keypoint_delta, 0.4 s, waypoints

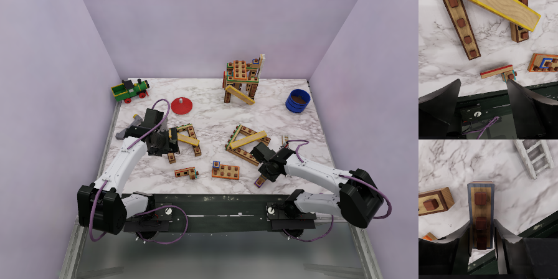R 284 899 325, 26 90 34, 75 3 -66, 31. L -153 810 386, 22 91 36, 97 -25 4, 77. Camera 939, 2 87 48, 100 -2 0

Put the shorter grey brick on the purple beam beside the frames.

R503506505542494482494490522 L501499501499502500498500500
